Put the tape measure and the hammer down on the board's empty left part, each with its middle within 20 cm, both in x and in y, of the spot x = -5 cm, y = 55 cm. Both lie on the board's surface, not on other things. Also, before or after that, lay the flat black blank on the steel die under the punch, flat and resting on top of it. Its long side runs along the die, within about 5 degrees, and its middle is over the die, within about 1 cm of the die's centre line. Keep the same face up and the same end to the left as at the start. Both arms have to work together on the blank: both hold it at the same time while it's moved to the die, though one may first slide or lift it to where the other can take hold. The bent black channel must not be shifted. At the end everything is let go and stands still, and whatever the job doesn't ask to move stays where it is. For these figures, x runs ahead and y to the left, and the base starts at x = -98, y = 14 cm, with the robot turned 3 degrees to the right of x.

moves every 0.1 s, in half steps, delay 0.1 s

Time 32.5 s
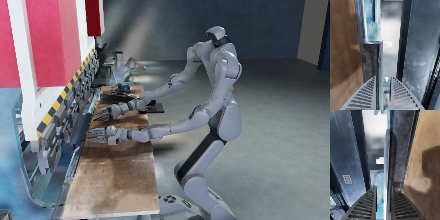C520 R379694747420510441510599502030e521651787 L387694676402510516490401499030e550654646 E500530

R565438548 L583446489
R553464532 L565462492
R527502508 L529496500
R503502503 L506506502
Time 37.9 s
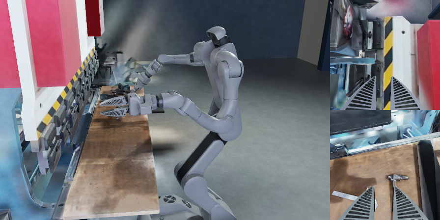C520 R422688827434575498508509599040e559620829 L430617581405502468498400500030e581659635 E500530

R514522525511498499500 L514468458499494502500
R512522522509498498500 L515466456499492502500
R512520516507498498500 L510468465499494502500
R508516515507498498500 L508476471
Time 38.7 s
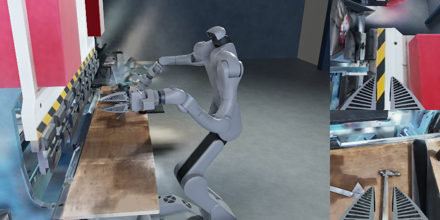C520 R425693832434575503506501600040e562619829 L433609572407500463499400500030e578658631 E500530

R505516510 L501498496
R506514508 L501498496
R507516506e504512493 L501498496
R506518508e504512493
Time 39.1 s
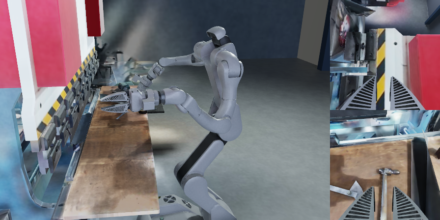C520 R425694834434575504506500600040e562620829 L434609572407500462500400500030e578658631 E500530

R505514506
R503510505
R501506502
R501504502
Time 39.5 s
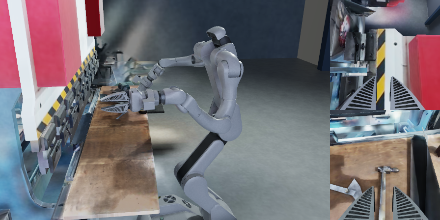C520 R426696834435576504506501600040e562621828 L434609571407500462500400500030e578658631 E500530

R501504502
R501504502
R500504500
hold
hold
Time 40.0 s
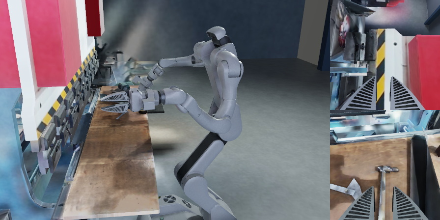C520 R426697834435576504506500600040e563621828 L434609571407500462500400500030e578658631 E500530

hold
R507504498
R512508495
R507516496
R502520499
R494520500
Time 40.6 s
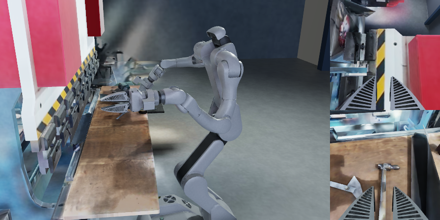C520 R427699834435576504506500600040e564622827 L434609571407500462500400500030e578658631 E500530

R490518499
R485516500
R485516500
R485516500
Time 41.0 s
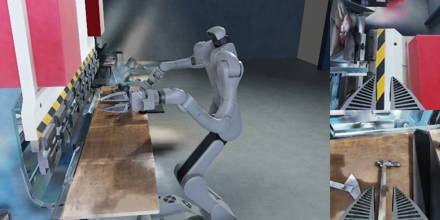C520 R426703834435576504506500600040e562623827 L434609571407500462500400500030e578658631 E500530

R485516500
R489508501501500502460
R494500500501500502460
R498498499500500500479
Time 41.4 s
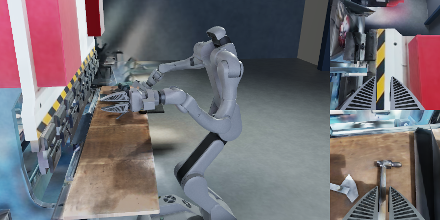C520 R424706834435575504506500600016e561624827 L434609571407500462500400500030e578658631 E500530

R499500498500500500489
R499500498500500500489
R499500498500500500489
R499474498
R501446498
R491416487
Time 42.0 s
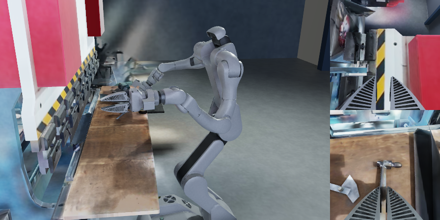C520 R424703834434575505506499600011e561623827 L434609571407500462500400500030e578658631 E500530

R489408472e480496503
R492442477e484504499
R495476490
R498496499
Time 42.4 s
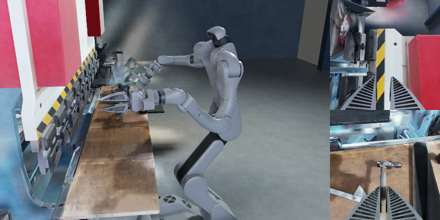C520 R423690831435576505506499600011e559622828 L434609571407500462500400500030e578658631 E500530

R496494499
R496494499
R496494499
R496494501
R496496499
hold
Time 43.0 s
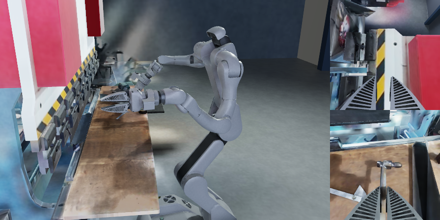C520 R423689831435576504506499600011e559622827 L434609571407500462500400500030e578658631 E500530

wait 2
R500500473
R500500444499500502490
R502502423
R502500423499500504490
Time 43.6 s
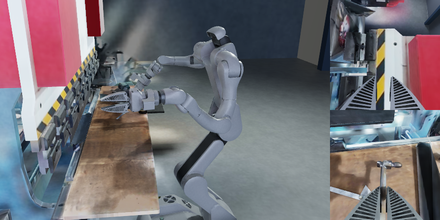C520 R423689824434575505506499600011e559624827 L434609571407500462500400500030e578658631 E500530

R500498423500500506490e506530481
R499500448
R497498447
R500500437499500504490
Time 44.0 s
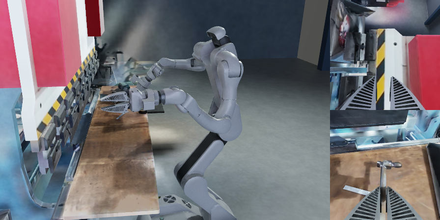C520 R423689811432574505507499600011e559628824 L434609571407500462500400500030e578658631 E500530

R500498421
R498496449
R497496447501498504490
R498500435
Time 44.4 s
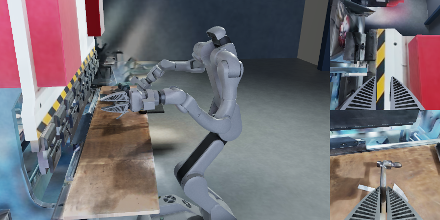C520 R423689799431572504506500600011e558631822 L434609571407500462500400500030e578658631 E500530

R500498423501498504490
R496492451e491522483
R496494449e489522482
R500500437499498504490
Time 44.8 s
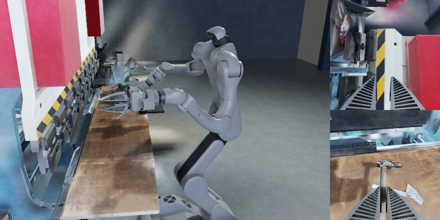C520 R423689788430571504506499600011e557634820 L434609571407500462500400500030e578658632 E500530

R498496420
R495492453
R493490452501498504490
R498498437501496504490
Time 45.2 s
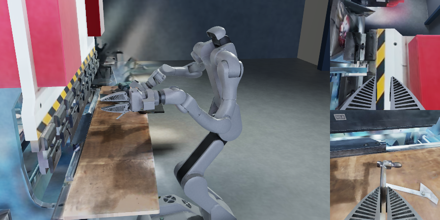C520 R424689776429570503504500600011e554638816 L434609571407500462500400500030e578658632 E500530

R495494424501494504490
R491490454
R491488454501496504490
R495494438501494504490
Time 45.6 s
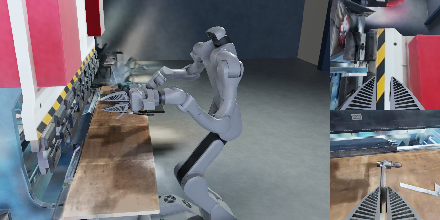C520 R424690764428569501501500600011e550642812 L434609571407500462500400500030e578658632 E500530

R497494426501494502490
R498494449e523630273
R502500438499498498490e512598295
R503500420496494499490e499552356
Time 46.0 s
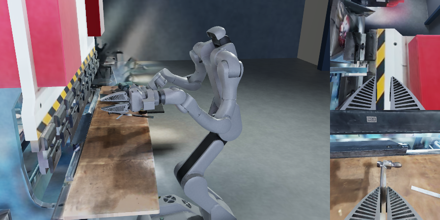C520 R424689753426568499497498600011e551655792 L434609571407500462500400500030e578658631 E500530

R502498407496490501490
R499496446499494502490
R500498452502492501490
R500502437502490501490
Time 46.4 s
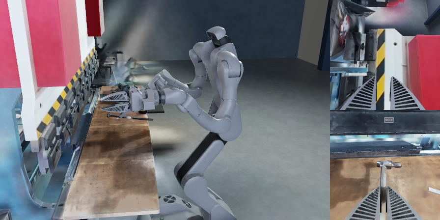C520 R424689739426567494491500600011e550660776 L434609571407500462500400500030e578658631 E500530

R500502423500488500490
R498500451500492500490
R500498450500490500490
R502502438502488501490
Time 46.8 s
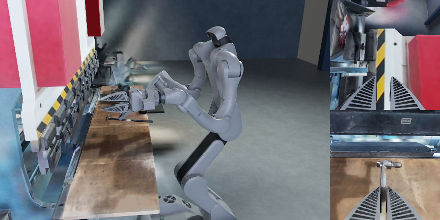C520 R424689728427567489485500599011e548661771 L434609571407500462500400500030e578658631 E500530

R501502425502486501490e487502461
R498500451500490500490e494502465
R503500447500490500490
R505502435502486501490
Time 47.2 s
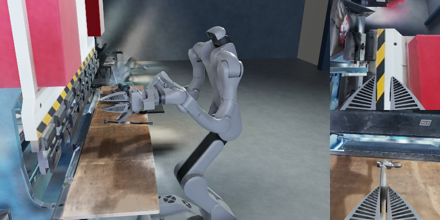C520 R425689716428567483477500597011e546661766 L434609571407500462500400500030e578658631 E500530

R506502423501484498490
R501500454502490501490e489500472
R504500451502490501490
R511502434501488498490
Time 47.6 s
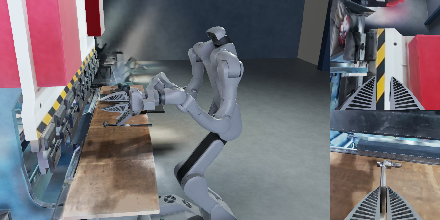C520 R425689704430567478469499595011e543661762 L434609571407500462500400500030e578658631 E500530

R511502420501484498490
R505500447500490500490
R506500452502490501490
R510502438502488499490
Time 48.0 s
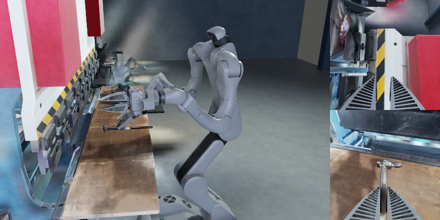C520 R428689692432568472461500592011e540660758 L434609571407500462500400500030e578658631 E500530

R512502424502484499490
R506500450502490501490
R508502452502490499490e492494471
R512504439502488499490e489492466
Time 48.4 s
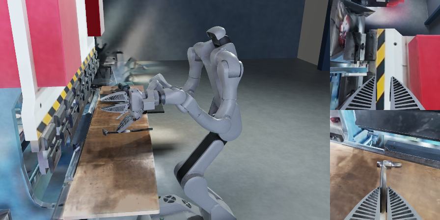C520 R429690681435569467454499589011e537659754 L434609571407500462500400500030e578658631 E500530

R519502420501484498490
R511500449501490498490
R508500452502490499490
R517504436502486499490
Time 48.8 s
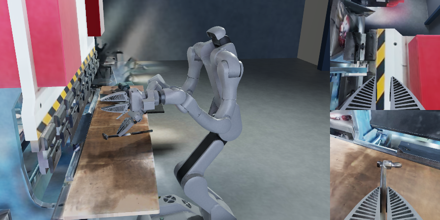C520 R432690669440570462447499585011e534658748 L434609571407500462500400500030e578658631 E500530

R520502425502484499490
R510500453502490501490
R510500451502490501490
R514502437502488499490
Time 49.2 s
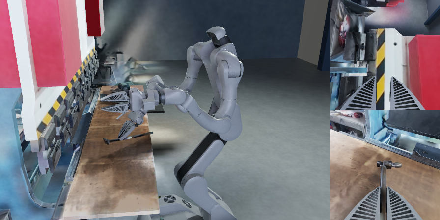C520 R436691657444571458439499579011e530656744 L434609571407500462500400500030e578658631 E500530

R518500426501484498490
R510498451500490500490
R508500452502490501490
R514502437502488499490
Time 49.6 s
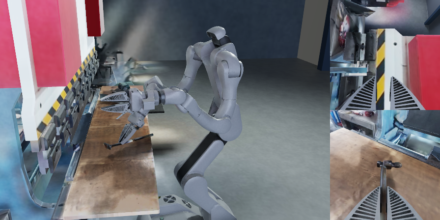C520 R439692646449573454433499574011e526654741 L434609571407500462500400500030e578658631 E500530

R518500424502486499490
R508498450502490501490
R511496449502490501490
R514500437502488499490
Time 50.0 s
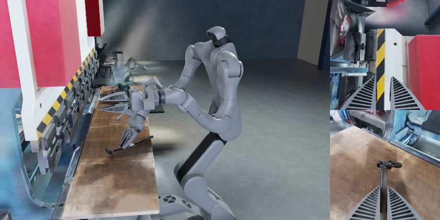C520 R442693634454574451427499568011e522650736 L434609571407500462500400500030e578658631 E500530

R520500425501484498490e454470478
R506498450500490500490e458478494
R503508455502492501490
R506518452502492501490
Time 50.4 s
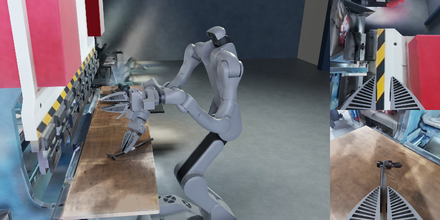C520 R446694622459575448421500561011e515646732 L434609571407500462500400500030e578658631 E500530

R513518448501490498490
R501508469e473482494
R499514483e478490504
R492524493
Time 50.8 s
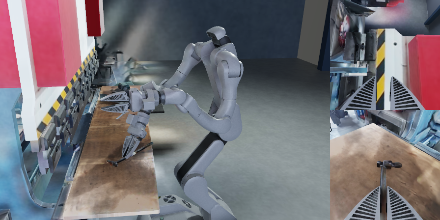C520 R449697615463576446418501557011e512643731 L434609571407500462500400500030e578658631 E500530

R495528496
R497524495
R497518495
R499514498
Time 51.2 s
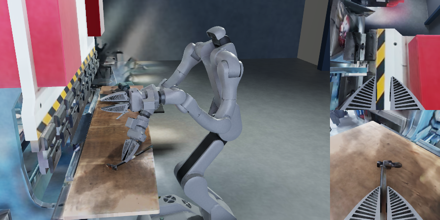C520 R448701614463576446418501558011e511643731 L434609571407500462500400500030e578658631 E500530

R498510499
R500512500e490498507
R499514502e490498507
R496512501
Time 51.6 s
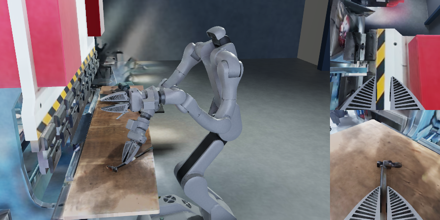C520 R448704613463576446418501558011e510643732 L434609571407500462500400500030e578658631 E500530

R496512501
R500510500
R498504501
hold
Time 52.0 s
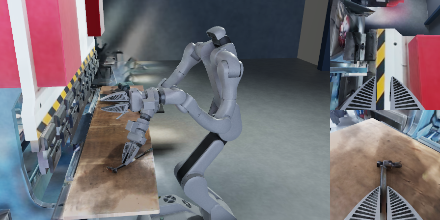C520 R448705613463576446418501558011e510643733 L434609571407500462500400500030e578658631 E500530

R498502499501498502523
R498502499501498502523
R498502501501500502520
R501506502
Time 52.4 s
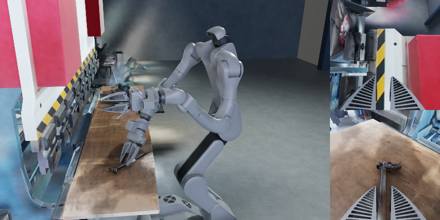C520 R448705613462575446418500558032e510643733 L434609571407500462500400500030e578658631 E500530

R502506501
R502504501
R502502501
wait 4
R500472500495500503500
R500444500492500506500
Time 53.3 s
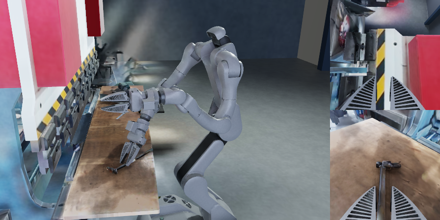C520 R448704613462575446418500557032e510643734 L434609571407500462500400500030e578658631 E500530

R494422519487504509540
R492412535485506508540
R487448557491510504538
R485488571498512501520
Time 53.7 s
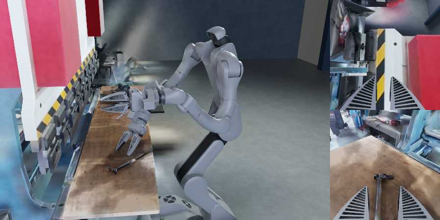C520 R445687619454567441421499561077e512647740 L434609571407500462500400500030e578658631 E500530

R486506575500514500510
R492506550501510498500
R492506548501508498500
R486504563501512498500
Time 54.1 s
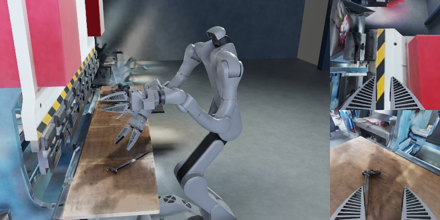C520 R442687630449567445426499567086e516651747 L434609571407500462500400500030e578658631 E500530

R482506576501514498500
R492506548501508498500
R492506548501508498500e528514512
R486504561499512498500e533516514
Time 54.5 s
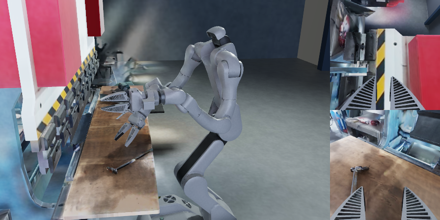C520 R439688641446567449431499572086e519653751 L434609571407500462500400500030e578658631 E500530

R487506571501514498500
R492506548501510498500
R492506548501508498500
R486504561500512500500
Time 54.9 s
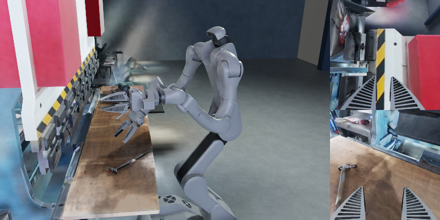C520 R436688652442567454437499578086e524656754 L434609571407500462500400500030e578658631 E500530

R482504574500514500500
R493504546499508498500
R492504548501508498500e526508503
R486502561501512498500e532510505
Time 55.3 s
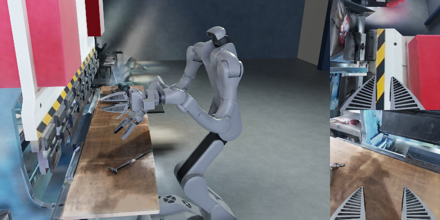C520 R433688664438567459444499583086e527658758 L434609571407500462500400500030e578658631 E500530

R488504569499512498500
R495504544498508499500
R495506546500506500500
R488502561500510500500e523506513
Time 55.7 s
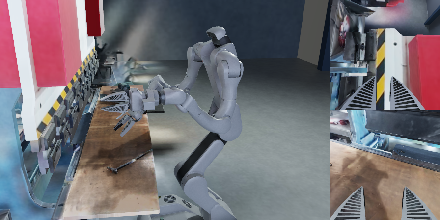C520 R431688675436567463450499586086e531659761 L434609571407500462500400500030e578658631 E500530

R486502575501512498500e525506514
R498504543501506498500
R498504543500504500500
R492502562500506500500
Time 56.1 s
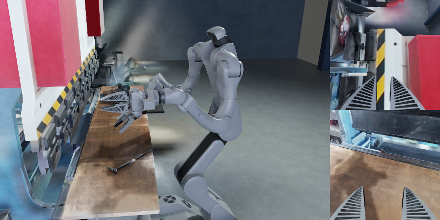C520 R428688686433567467455499589086e535660764 L434609571407500462500400500030e578658631 E500530

R491502574499510498500e519502527
R497502545499506498500e515502513
R502504542501504498500
R498502558500504500500
